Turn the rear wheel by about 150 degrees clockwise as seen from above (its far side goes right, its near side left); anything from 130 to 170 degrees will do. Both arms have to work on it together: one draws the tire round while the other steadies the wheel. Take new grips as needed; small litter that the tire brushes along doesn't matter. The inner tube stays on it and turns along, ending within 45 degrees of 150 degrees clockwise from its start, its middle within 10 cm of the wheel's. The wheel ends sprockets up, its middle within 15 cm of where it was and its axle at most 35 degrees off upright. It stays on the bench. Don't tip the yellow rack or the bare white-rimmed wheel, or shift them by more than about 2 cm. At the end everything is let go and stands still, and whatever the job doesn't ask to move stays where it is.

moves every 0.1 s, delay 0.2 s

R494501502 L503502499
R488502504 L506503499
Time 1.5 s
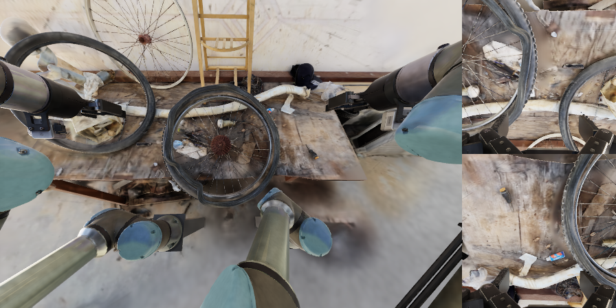C565 R585580326501587549400502499087 L399584321497589546400498497087

R475506508500501501500 L513507498501501500500
R468508510 L517509497502502500500
R454511514499502502500 L524514496502503501493
R447512516499503502500 L527515495502503501493
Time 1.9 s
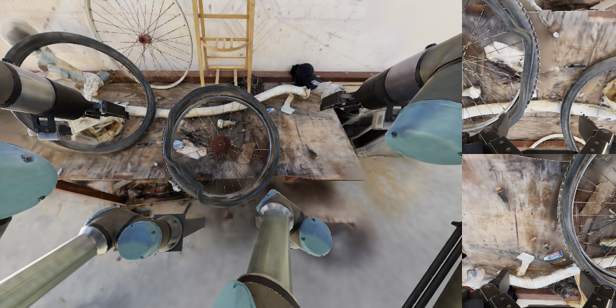C565 R579581328501587549400501500087 L402585320497588547400498497087

R438514519499503503500 L531517494502503501491
R437514519499503502500 L532518494503503500500
R435515519499503502500 L533519494503504500494
R435515519499503502500 L533519495503504501500
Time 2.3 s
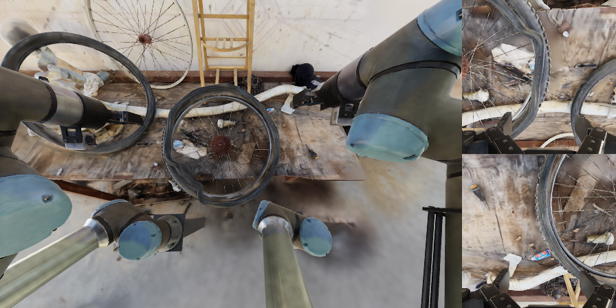C565 R560585333500588548400499503087 L412591319498587549400497501078

R435514520500503503500 L533518495503504501493
R435514520499503503500 L533519495503504501500
R435515519499503503500 L532519495503504500494
R435515519499503502500 L533519496503504501500
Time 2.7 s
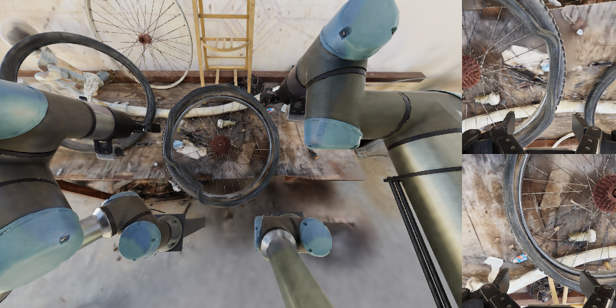C565 R536591340499588547400496507087 L424597317500585552400496506072

R435515519500503502500 L533519496504504501494
R435515519500504503500 L533520496504504501500
R435515518499504503500 L532520496504505500493
R435516518499504503500 L532520497503505500500
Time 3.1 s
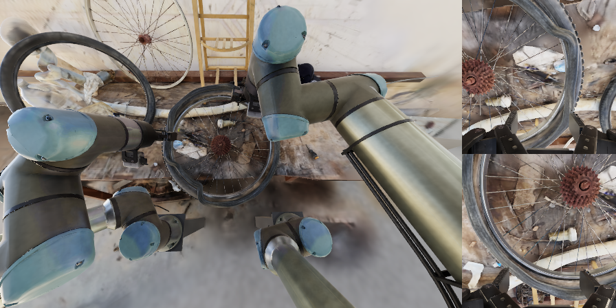C565 R512597346499589546401493511087 L436604316502583556401495511065

R434516518499504503500 L532520497504505501494
R434517517499504503500 L533520498504505501500
R434517517499504504500 L533521498504505501494
R435518517499504503500 L533521499504505501500
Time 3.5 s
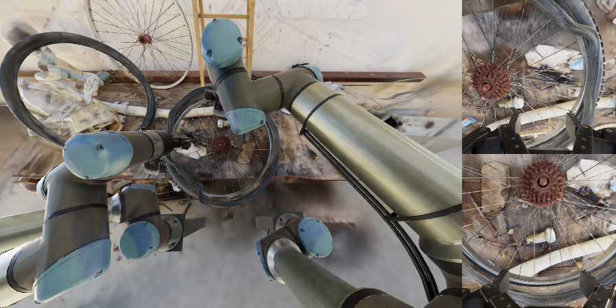C565 R489602352497589545402489516087 L448612315505580559402493517058

R435519516499505504500 L532522499505506501493
R435519515499505504500 L532521500505507502500
R435521514499505504500 L531522501505507502493
R435521515499505504500 L532522502505507502500
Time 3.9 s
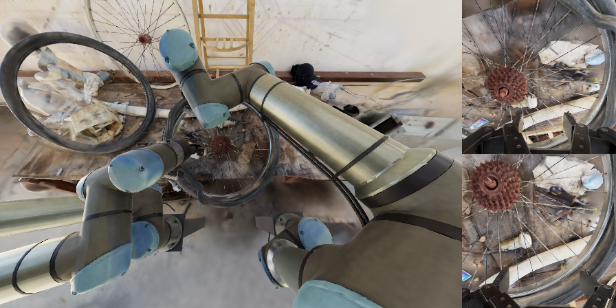C565 R465609358496590544403485521087 L460619314508577563403491524052

R435523513499506505500 L531524504506508501500
R435524511498507505500 L530524506507509502500
R439525508498507505500 L525523508507510502500
R443525507498507505500 L522522510507510502500
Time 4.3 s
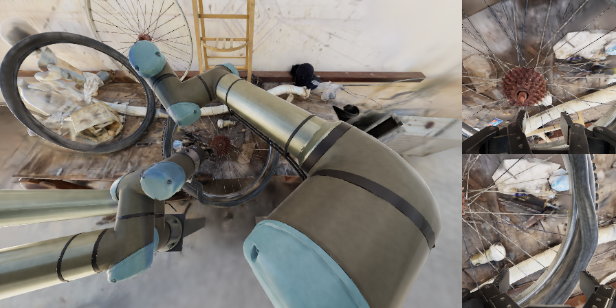C565 R441617362493590543406480528087 L472627316513573568406487532046

R454524503498507505500 L515517510506508502500
R461522501498506505500 L510514510506507502500
R474517499499505504500 L505509507504505501500
R481514498499504504500 L502507506503504501500
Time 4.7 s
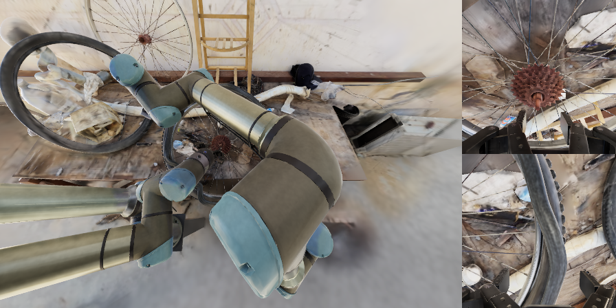C565 R422625364492591541411475537087 L479634319520567571411482541046

R490507499500502502500 L501503503
R495504500 L500502502
hold
hold
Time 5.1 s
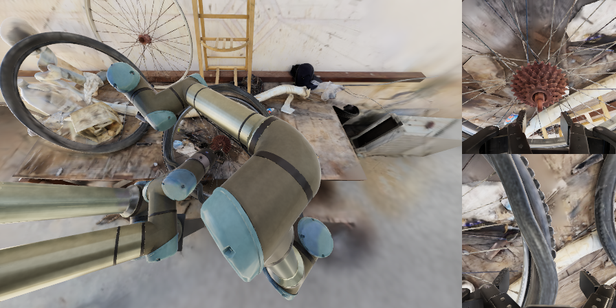C565 R416629364490591541413472541087 L480636321522565573413480545046

hold
hold
hold
hold
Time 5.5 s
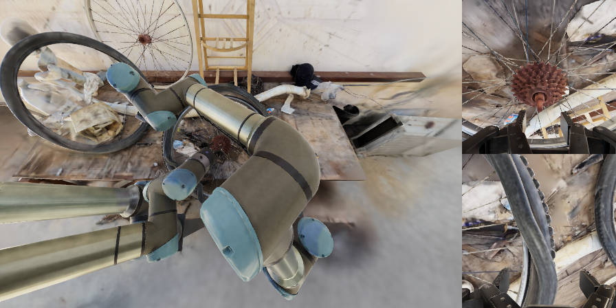C565 R416630364490591541413472541087 L480636321522565573413480545046

hold
R500505502 L501502502
R501511505 L502505504
R501522510 L504510509
R502531514499501500500 L505513512499500499500
R500536515 L506515514
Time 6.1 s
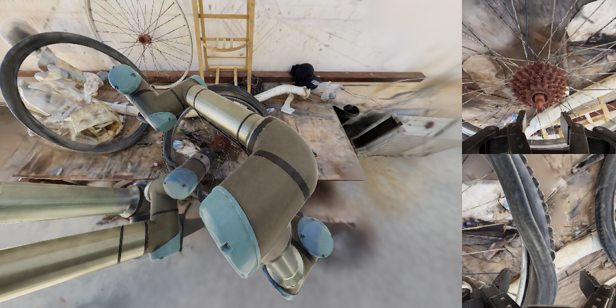C565 R415632365490590541413471541087 L481637322522565573413480545046

R500536515 L506514514
R500532513 L506512513
R501529511499501499500 L505510512
R501522508 L504507509500500500489
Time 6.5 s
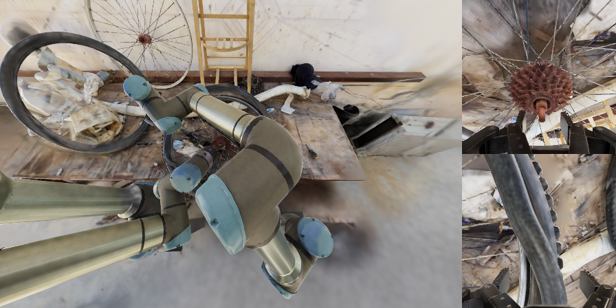C565 R415644370490591541414472542087 L482643327523565572413481545046

R501517506 L503505507500500499489
R501509504 L502503504500500499478
R501506502 L502502503500500499488
R501504501500500500460 L501500501500500500465
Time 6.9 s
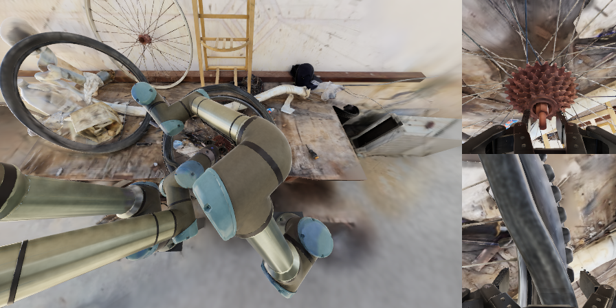C565 R415651373491591540414473542087 L483646330523565572413481545035

R501502501500500500460 L501499501500500500476
R501502501500500500460 L501499500500500500478
R501502500500500500460 L500499501500500500489
R500501501500500500460 L501499500500500500489
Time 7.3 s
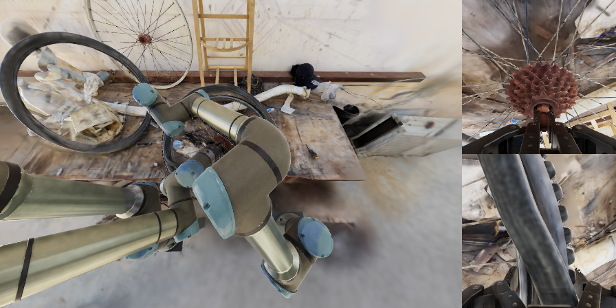C565 R415652373491591540414473542066 L483646330523565572413481545010

R500501500500500500460 L502499500500500500489
R500501500499500500460
L502499499
L502499499
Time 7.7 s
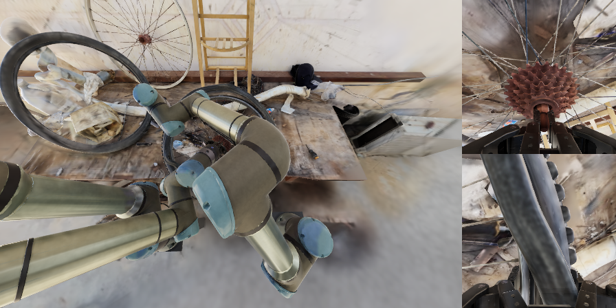C565 R415652373491591540414473542063 L483646331522565572412481544011

L502499499
L502499500
L502499500
R502502504498501500490 L501498503498500499490
R503505507496501500490 L501498506496500499490
R506505514493503502490 L502497510493500500490
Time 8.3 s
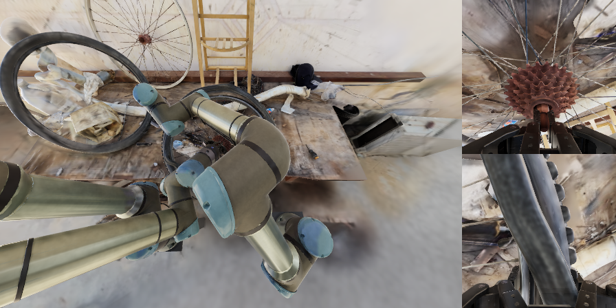C565 R415652373491591540413473542063 L483646331522565572412481544011

R509504518492505503490 L502497511492500501490
R516500525493508505490 L503497510493499502490
R519498528494510505490 L503498508495499502490
R525494532496514505490 L502498505
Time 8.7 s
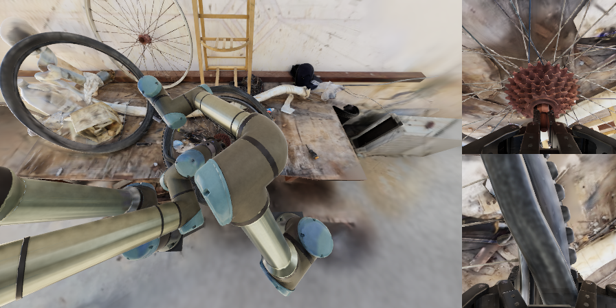C565 R417653379490594533416474548063 L484645334522571567412484546011

R530493535498516504490 L501499503
R536492536499519505490
R540493537499519505490
R545492536499521506490
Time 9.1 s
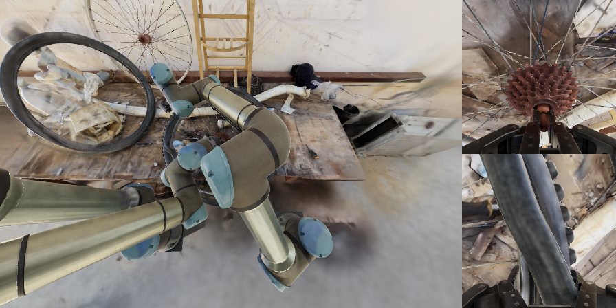C565 R426651390490595531427472562063 L484645335521574564412485546011

R547492532499520505490
R550492529499521506490
R550494526499520505490
R553495522499521506490
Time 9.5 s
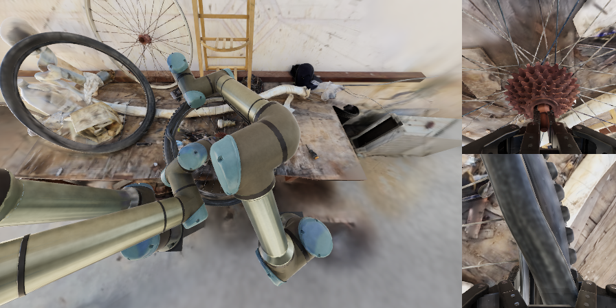C565 R442649403492594532447469579063 L484645335520574564412485546011

R553496519500520505490
R556496515500521506490
R555498512499520505490 L500500500500501500490
R557499508499521506490 L500500500500502500490
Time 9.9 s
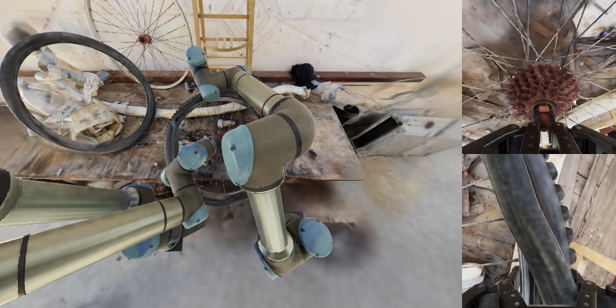C565 R460647412494594533471466590063 L484645335521574564412485546010

R557500505499521506490 L500500500500504501490
R558500501499521506490 L500500499500505501490
R557502498499520505490 L500500500500506502490
R556502493499520505490 L500500499499507502490
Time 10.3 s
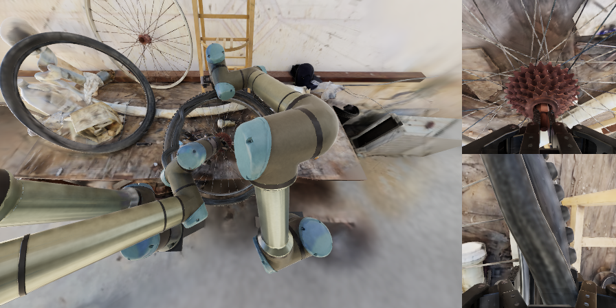C565 R481647415496594534497466594063 L485645336522574564414484548011

R557503491499521505490 L500500499499508502490
R556504486499521506490 L500500499499509502490
R554505484499520506490 L500500500500510502490
R553505480500520506490 L500501500500510503490
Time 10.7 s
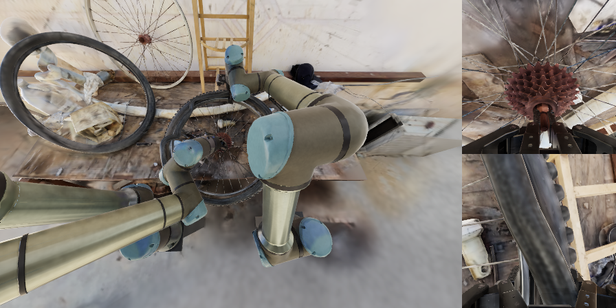C565 R501649413499594533523468592063 L485645335526575561419483556011

R552507477499521505490 L500501500500510503490
R551507473500521505490 L500501499499511503490
R548508470499521505490 L500501499499511503490
R546509467500520506490 L500501499499511503490
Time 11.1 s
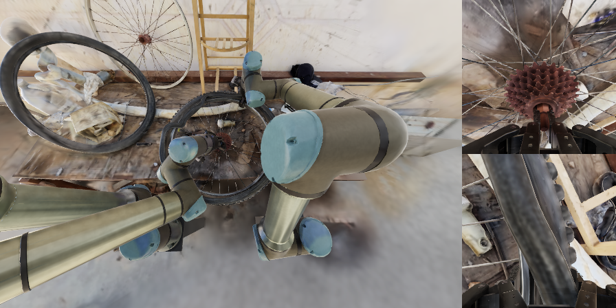C565 R520651406501595532548471583063 L485645335531576557427480565010

R544510464499521506490 L500501500500511503490
R541511461500520506490 L500501500500511503490
R539511459499521505490 L500500500500511503490
R535512456499520505490 L500501499499510503490
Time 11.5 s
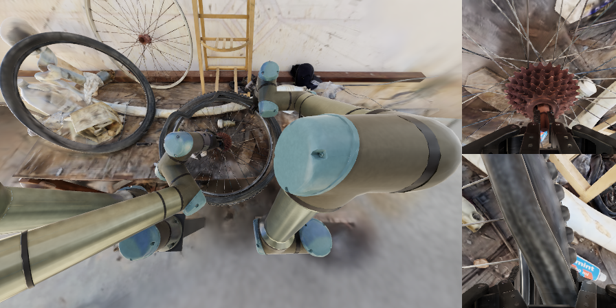C565 R537655395502595531570476568063 L485645335536577552438478575010

R533512454499521505490 L499500500499510503490
R529513452500520506490 L499500500500509502490
R526513451499521506490 L499500500500509502490
R522514449499520506490 L500500500500507502490
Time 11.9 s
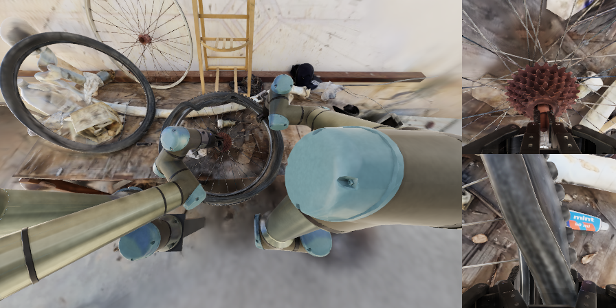C565 R550659379504596529586482548063 L485645335540579547448477583010

R520513448499521505490 L500501500500507502490
R515513450500519505490 L500500500500505502490
R511512452499518504490 L500500500500505501490
R506509457501516503490 L499501498501503500490
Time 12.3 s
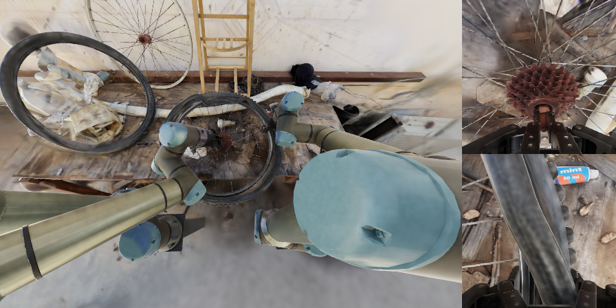C565 R558664361504596527596489525063 L485645335542580543457476587011

R504506460502515502490 L498501497502502499490
R501503468504511501490 L497502494504501499490
R500501474505508501490 L497502492505501499490
R499500483505505501490 L497502492505501499490
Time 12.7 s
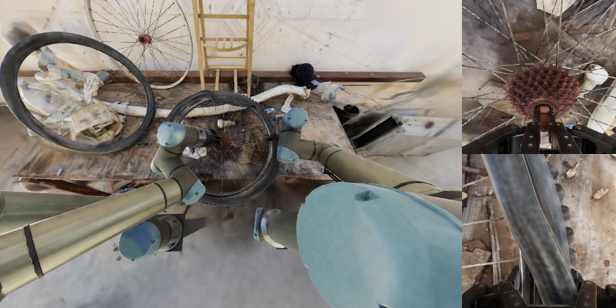C565 R560668346506596528600492505063 L485645334543579543460474588011

R499501487504503501490 L498502494504501499490
R500501495 L499501497
R500500498
hold
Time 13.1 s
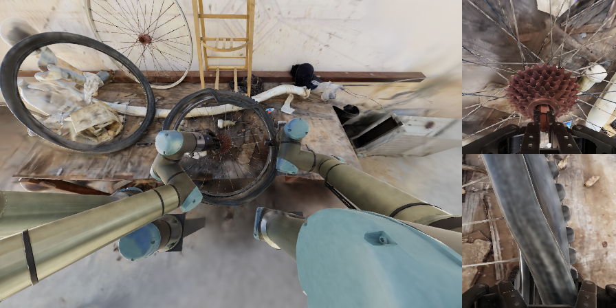C565 R560668340507594532600493499063 L484646332545576547460470587010

hold
R500500499500501500524 L499500500501500500514
R500499499500501500524 L499500500501500500510
R500499499500501500524 L499500500500500500524
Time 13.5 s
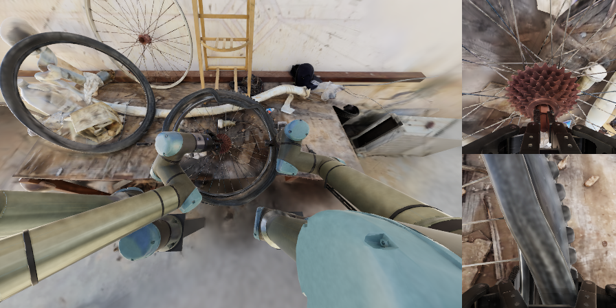C565 R560668340507594533600493499063 L484646332545576547460470587010

R500499499500500500519 L500500499500500500514
R500499499500500500506 L499498499500500500527
R500498499 L499497499500500500515
R499490496 L495492495500500500533
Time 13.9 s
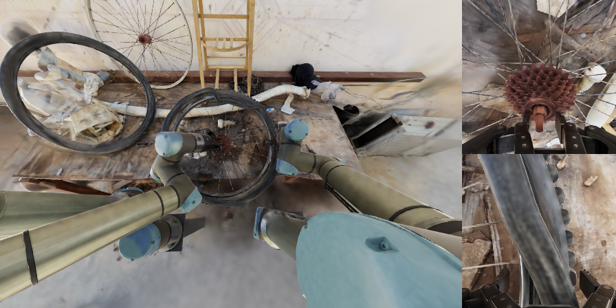C565 R560668339507594533600493498087 L484646332545576547460470587034

R498483494 L492487491500500500521
R497468490 L485475484500500500536
R497460488 L481469480500500500524
R497453485 L478463478500500500519
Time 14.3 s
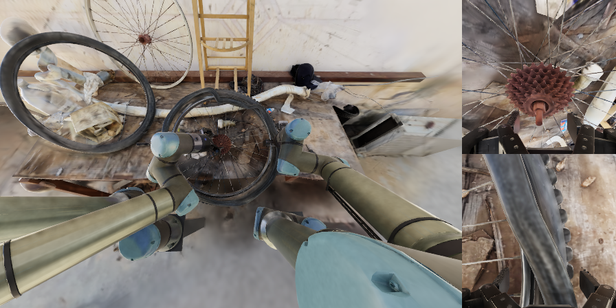C565 R560664337507594532600493498087 L482642329545576547460469587065

R496454485 L478464478500500500508
R497460487 L481469481
R497466490 L484473483
R499477493 L490482489
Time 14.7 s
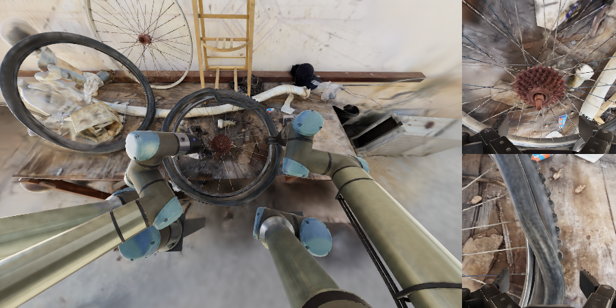C565 R559648332507594532600493498087 L474630322545576547461469587087

R499484495 L493487493
R500493498 L497494497
R500496500 L499497499
hold
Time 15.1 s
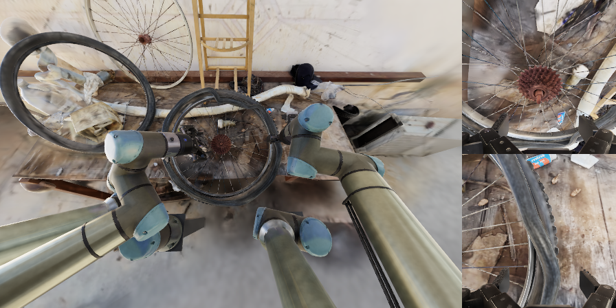C565 R558640329507594533600493498087 L471623318545576547461469587087

hold
hold
hold
hold
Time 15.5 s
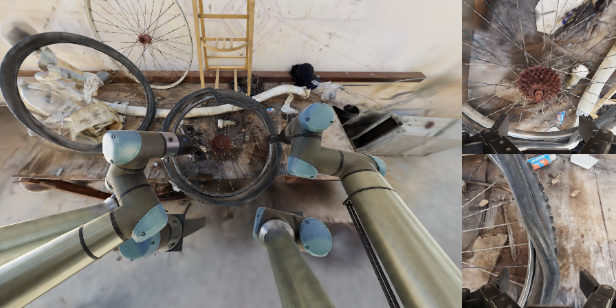C565 R558640329507594533600493498087 L470623317545576547461469587087

hold
hold
hold
hold
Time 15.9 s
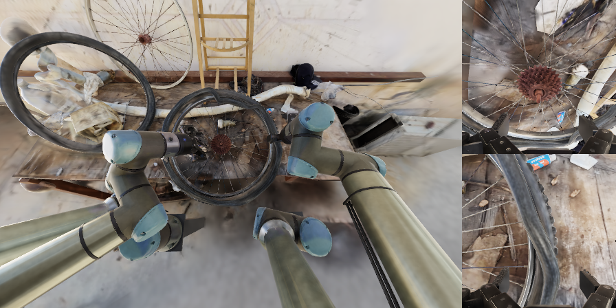C565 R558640330507594533600493498087 L471623318545576547460469587087

hold
hold
hold
hold
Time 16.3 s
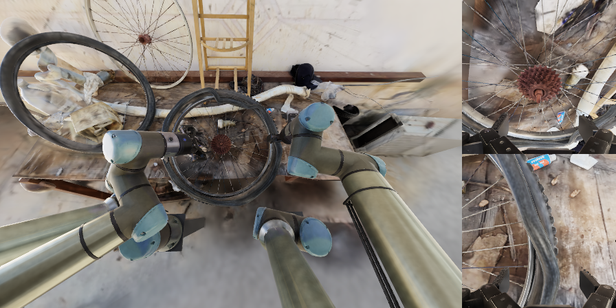C565 R558640330507594533600493498087 L471623318545576547460469587087

done
